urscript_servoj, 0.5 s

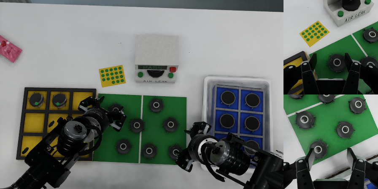R joints 46 -30 10 93 46 -44 -3, 320 -111 70, 24 32 -92, 91 -39 11, 64. L joints -22 8 -52 -78 -35 40 -16, 429 112 47, 61 -25 -75, -43 -90 -5, 65. Camera 155 0 1101, 28 2 -96, 7 -100 0
servoj([0.8054, -0.5166, 0.1785, 1.6318, 0.8100, -0.7593, -0.0479]) # right
rq_move(67) # right
servoj([-0.3835, 0.1406, -0.9030, -1.3634, -0.6142, 0.6979, -0.2862]) # left
rq_move(66) # left

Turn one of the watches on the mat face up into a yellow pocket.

servoj([0.8849, -0.3827, 0.0422, 1.4320, 0.8630, -0.6854, -0.1600]) # right
rq_move(69) # right
servoj([-0.4129, 0.1503, -0.8502, -1.3044, -0.7074, 0.6485, -0.2950]) # left
rq_move(68) # left
